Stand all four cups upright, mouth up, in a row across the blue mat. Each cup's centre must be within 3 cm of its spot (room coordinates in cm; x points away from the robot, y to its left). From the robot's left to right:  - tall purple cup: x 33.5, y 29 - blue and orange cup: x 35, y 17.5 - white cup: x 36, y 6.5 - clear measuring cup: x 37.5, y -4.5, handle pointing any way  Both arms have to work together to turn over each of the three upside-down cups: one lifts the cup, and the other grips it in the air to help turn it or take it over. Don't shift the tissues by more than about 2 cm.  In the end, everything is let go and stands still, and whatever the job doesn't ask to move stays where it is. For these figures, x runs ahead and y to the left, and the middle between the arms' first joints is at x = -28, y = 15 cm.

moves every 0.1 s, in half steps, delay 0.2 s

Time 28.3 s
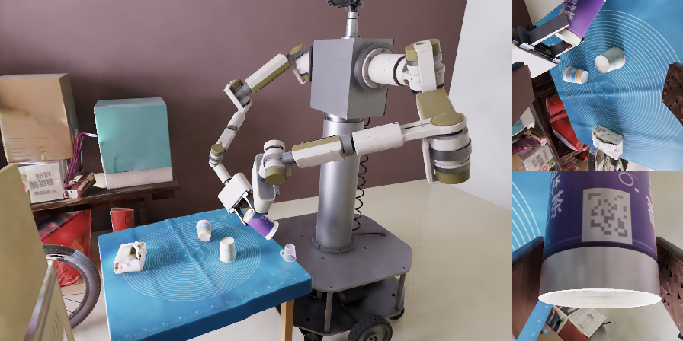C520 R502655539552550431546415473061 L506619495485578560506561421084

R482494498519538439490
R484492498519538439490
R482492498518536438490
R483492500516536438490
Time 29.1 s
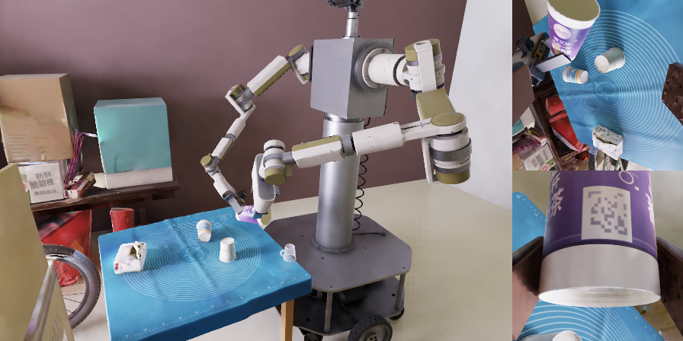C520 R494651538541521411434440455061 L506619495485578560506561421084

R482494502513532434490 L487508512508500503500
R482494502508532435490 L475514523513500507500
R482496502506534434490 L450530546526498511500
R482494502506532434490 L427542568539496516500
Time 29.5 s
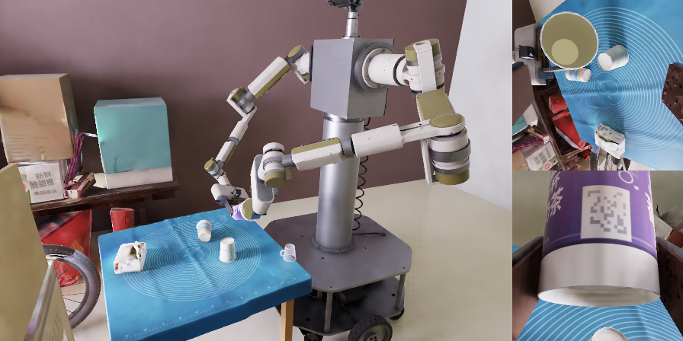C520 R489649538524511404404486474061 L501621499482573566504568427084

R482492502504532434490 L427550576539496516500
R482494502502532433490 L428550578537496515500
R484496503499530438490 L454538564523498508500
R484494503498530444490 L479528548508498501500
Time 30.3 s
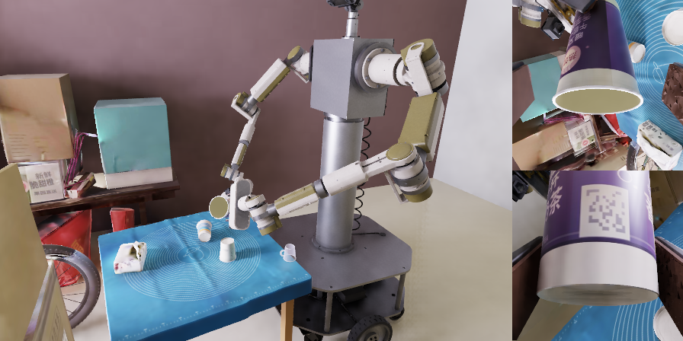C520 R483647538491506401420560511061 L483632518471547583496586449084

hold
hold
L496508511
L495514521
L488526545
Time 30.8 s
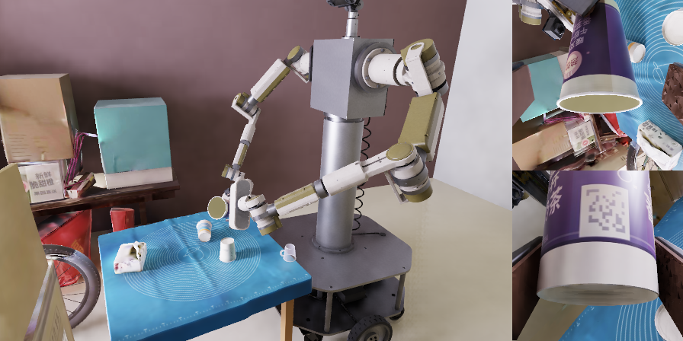C520 R483647538491506401421560511061 L483633518471547583496586449084

L480536563503498499500
L481534565
L484530558
L487520542
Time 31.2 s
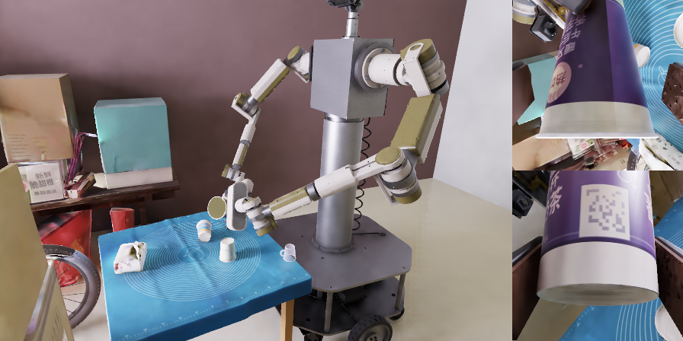C520 R483647538491506401421560511061 L479640531471547583497587450084

L492514529
L496508511
L501500504
hold
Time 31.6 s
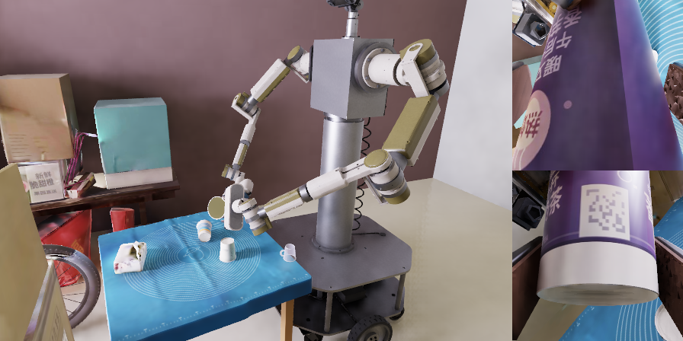C520 R483647538491506401421560511061 L477642536471547584497587451084

hold
L500502500500500500460
L499502502500500500460
L499500502500500500460
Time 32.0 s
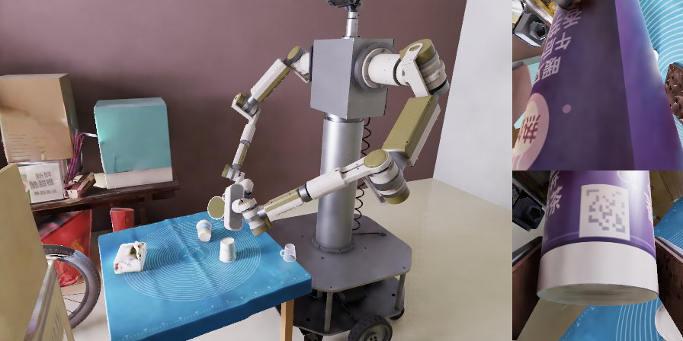C520 R483647538491506401421560511061 L477643536471547583497587450073

L500500500500500500460
L500500500500500500460
hold
R500500500498500499525 L500500500500500500504
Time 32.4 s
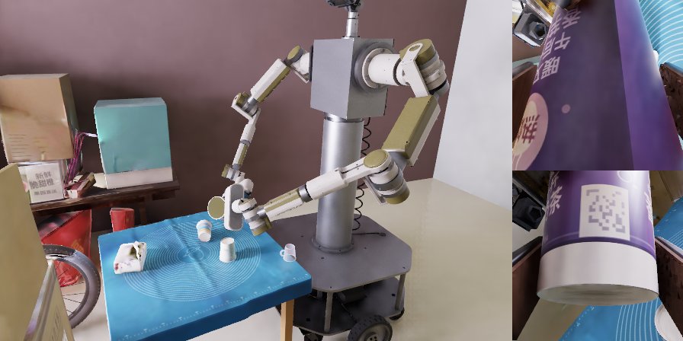C520 R483647538491506401421560511061 L477643536471547584497587450073

R499500502500500500525
R502500520500500500517
R504498536
R491508569506492508500 L494512492493502508500
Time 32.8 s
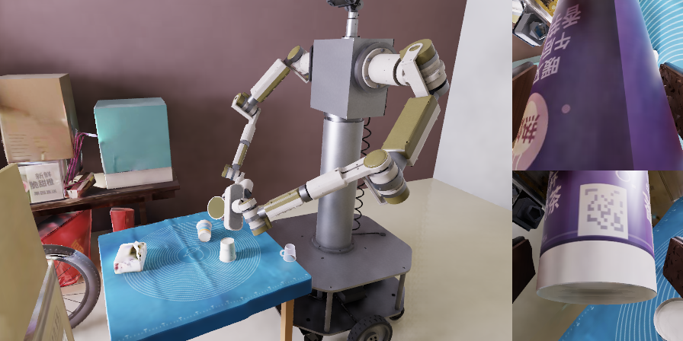C520 R483647541491506401421561510084 L477643536471547583497587450073

R479514596509484516500 L489522483486504514500
R446530598518476528500 L479542465474508527500
R429544587527466537500 L467560448460512541500
R419546579532466541500 L463566436454516545500
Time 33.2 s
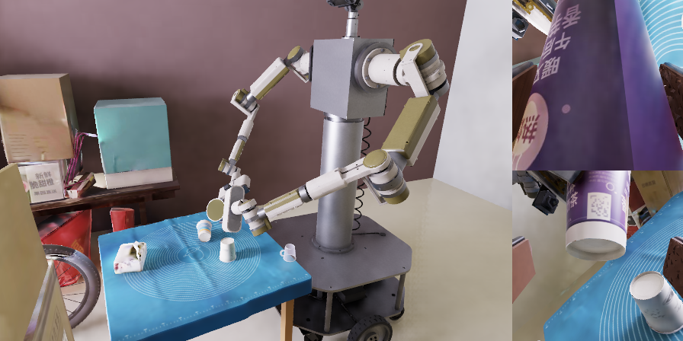C520 R479651558503513401414550505084 L474648531467553579484579440073

R416544574536468542500 L461566431450520544500
R417544573540474542500 L460560427449520543500
R417544573542478543500 L463554425447522543500
R426544565541482540500 L468558429449524537500
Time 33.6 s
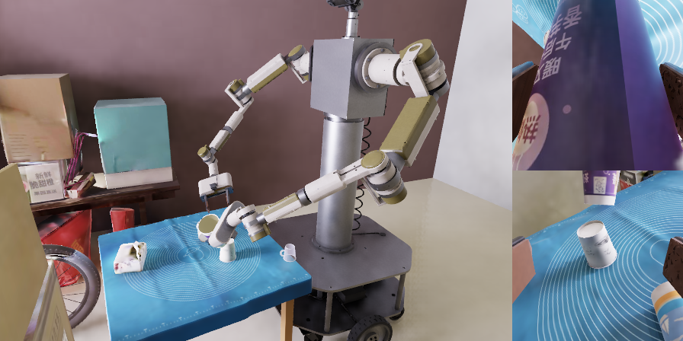C520 R462662575517544412403522492084 L465662516456566561451539422073

R431546556540486537500 L470562434453524532500
R464540523522492521500 L483556464474512519500
R490532492506498508500 L496548492494502504500
R501518490 L499534502
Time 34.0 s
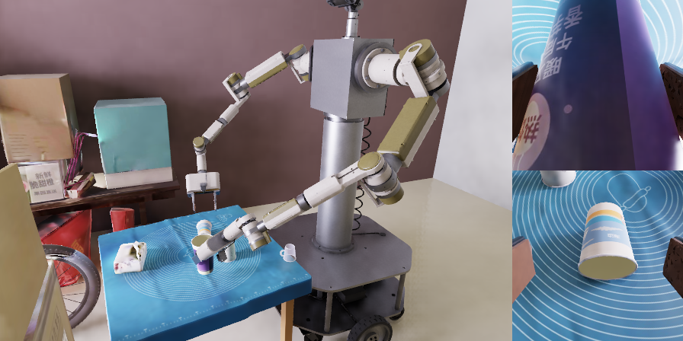C520 R448672587511569428401501485084 L459675502447572545435500424073

R503504497 L499522504
L501512503
hold
hold
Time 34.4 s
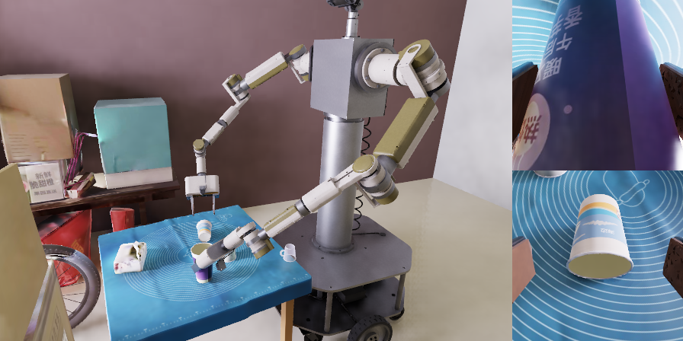C520 R449674584511569428401500485084 L459680502447572545435500424073

hold
R499512497 L500500500500500500514
R500520494503498499500 L500500500500500500512
R505540480 L506492494
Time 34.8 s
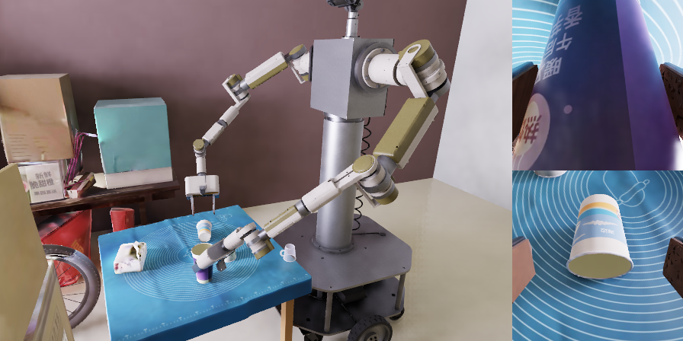C520 R448675585510569429401499485084 L459680502447572545435500424079

R505554468 L510484489
R508554467 L525466473
R507548468 L536448460
R506532477 L541442455
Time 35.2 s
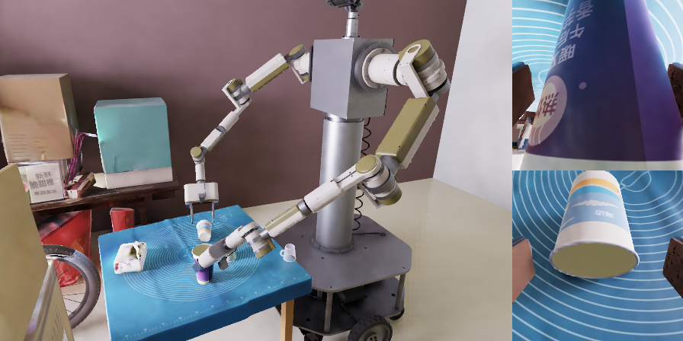C520 R448686580511570430401500484084 L463675500448572546434501424084

R506520483 L545440457
R503508492 L533456467
R502502494 L521472478
R503500499 L510488489
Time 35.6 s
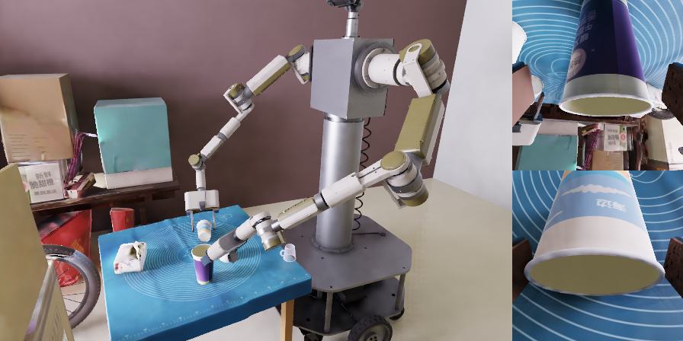C520 R449690577512570430401500484084 L471665493448572545435500424084

R500500500 L501498496
hold
hold
hold
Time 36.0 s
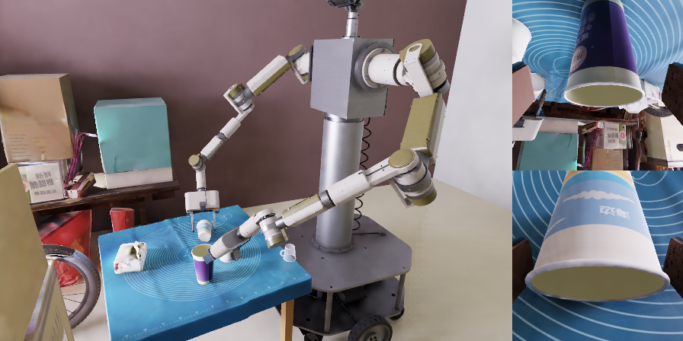C520 R449690577512570430401500484084 L472663492448572546434500424084

hold
R503500499500500500494
R500500500500500500494
R500500500500500500488
R500500500500500500488
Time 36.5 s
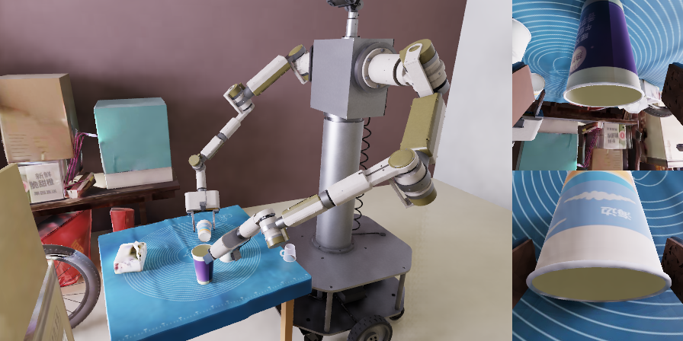C520 R449690577512570429401500484075 L472663492448572546434500424084

R500500500500500500488
R500500500500500500488
R500498500500500500488
R500500500500500500494
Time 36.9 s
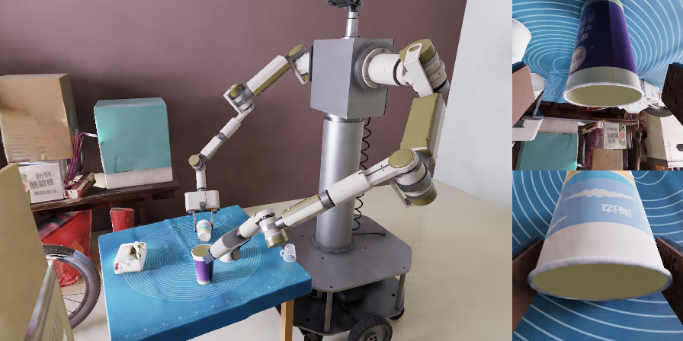C520 R449690577512570429401500484066 L472663492448572546434500424084

R500500500500500500494
R500492500500502500494 L508500503499498496500
R500484500500500500504 L514500509501498490500
R500462500499496502500 L529498521503494480500
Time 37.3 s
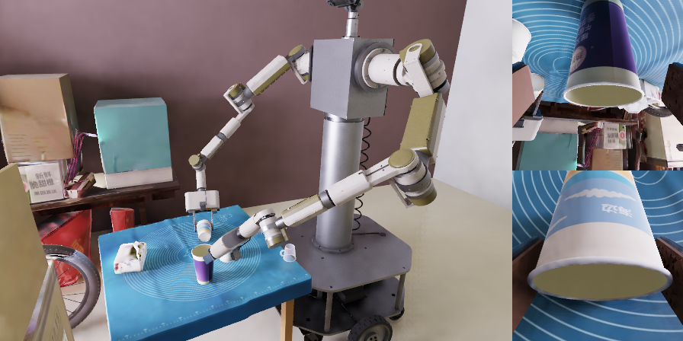C520 R450689576512570429401500484066 L472664492448573545436501423084

R499444497501496504500 L544498526504488470500
R503458486508472526500 L557498537503486461500
R510480472512450544500 L566500542502482452500
R510490459511446546500 L571496546498478451500
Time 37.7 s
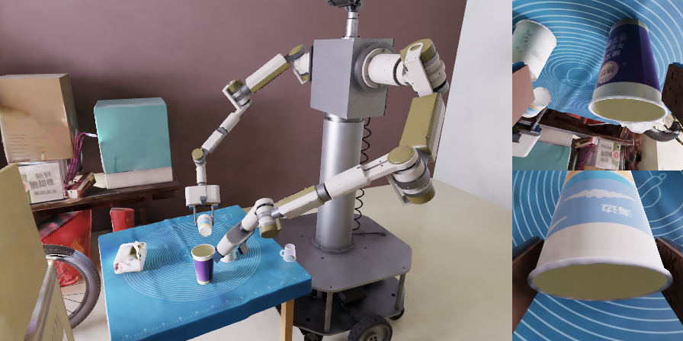C520 R451681575512575435406488469066 L485664499467584543448522417084

R508496458511446546500 L575496552495476447500
R505498455509446548500 L578496555491476446500
R503500455507446547500 L579496558490472445500
R501498454507446547500 L581496560486472449500
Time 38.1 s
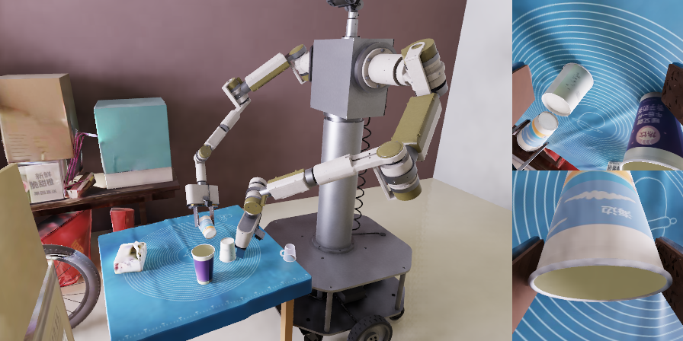C520 R452680567509583444432465436066 L501664508493593536475533409084

R498494451507446547500 L583498559482472449500
R495492449509448548500 L585500560478472448500
R495492447507448547500 L582500561476472449500
R494490445506446549500 L579504558476474455500
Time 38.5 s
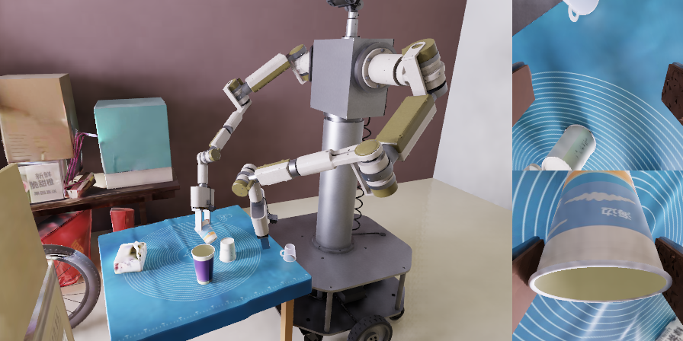C520 R450679556498588452487452413066 L522663521530593523514520403084

R492486444508448549500 L574510554474478461500
R493484442508448549500 L547522536485488478500
R492484438506448549500 L521530520498498495500
R493484436508450549500 L509518503
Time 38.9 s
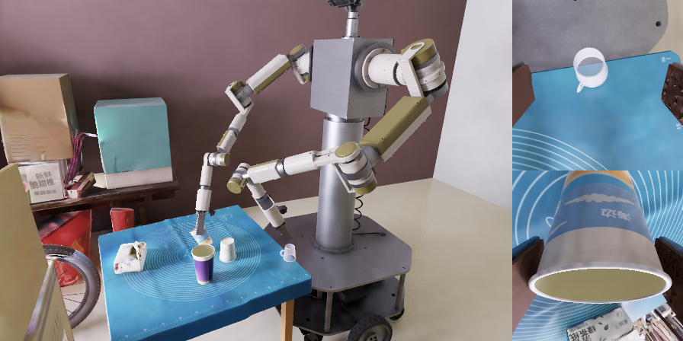C520 R448676543483587453541463417066 L535667530548586515530500405084

R495482437510450550500 L504504501
R498488434509450548500
R497498435509454548500
R503518461505474527500
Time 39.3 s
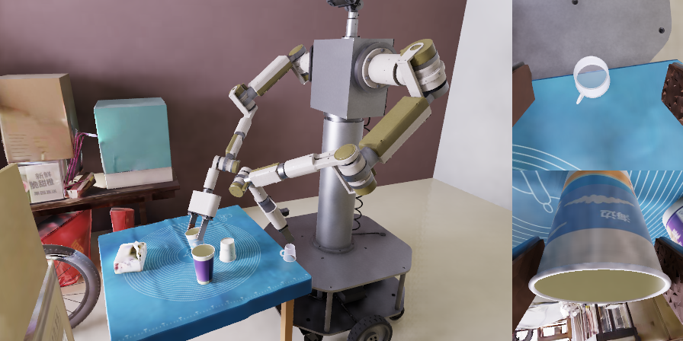C520 R446673531470582450576488436066 L536668530548586515530500405084

R507536486502492507500
R501530496
R503520499
R503510499
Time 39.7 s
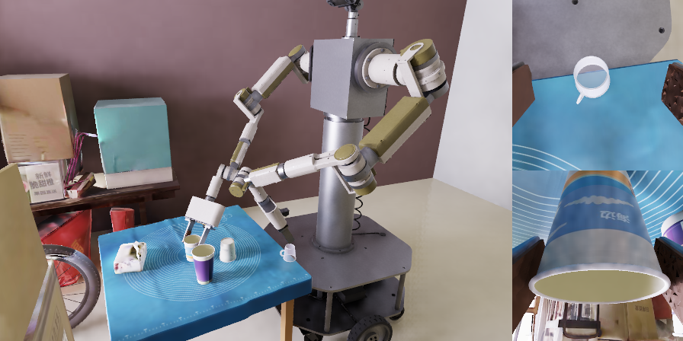C520 R445678526466579448584501446066 L536668530548586515530500405084

R503504499
hold
hold
hold
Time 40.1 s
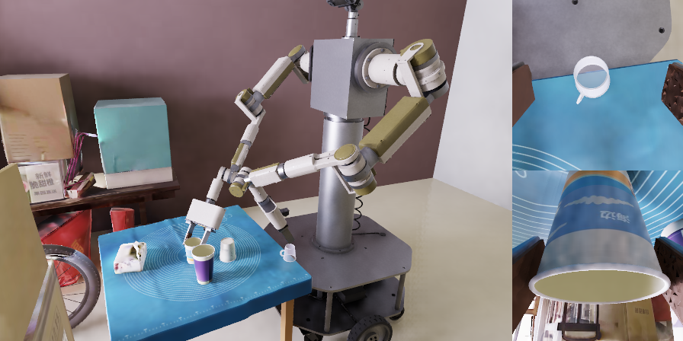C520 R446679526466579448584501446066 L536668530548586515530500405084

R500500500500500500519 L499510504500500500485
R500500500500500500519 L499520508500500500485
R501494503500500500505 L509542512
R504490506 L517564512
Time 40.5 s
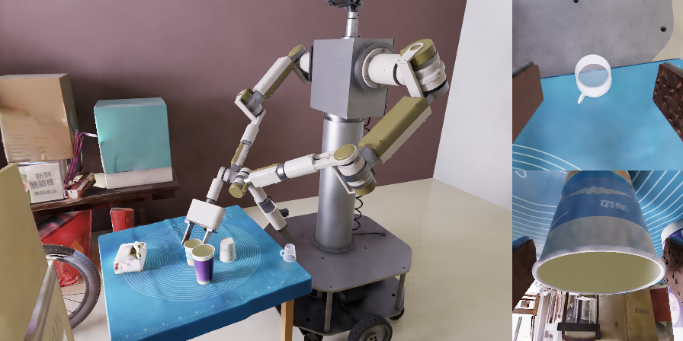C520 R446679526466579448584500446084 L535670531548586515530500405069

R509476518 L519562511
R514464526501498498500 L520552509
R514456533 L515538505
R513452534499502502500 L511526504
